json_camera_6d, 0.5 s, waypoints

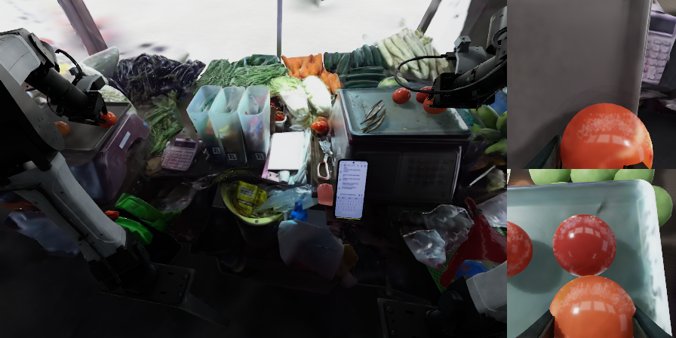R 457 -165 541, 14 4 99, 99 6 -14, 39. L -440 -139 636, 7 32 94, 100 -4 -6, 33. Camera 651, -7 -63 -77
{"right": {"position": [0.457, -0.165, 0.541], "rotation": [0.063, -0.997, 0.035, 0.988, 0.057, -0.141], "gripper": 0.039}, "left": {"position": [-0.440, -0.139, 0.636], "rotation": [-0.018, -0.946, 0.325, 0.998, -0.039, -0.058], "gripper": 0.033}}

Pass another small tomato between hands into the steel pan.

{"right": {"position": [0.456, -0.161, 0.546], "rotation": [0.059, -0.997, 0.042, 0.989, 0.052, -0.141], "gripper": 0.037}, "left": {"position": [-0.439, -0.143, 0.638], "rotation": [-0.021, -0.951, 0.309, 0.997, -0.043, -0.066], "gripper": 0.032}}
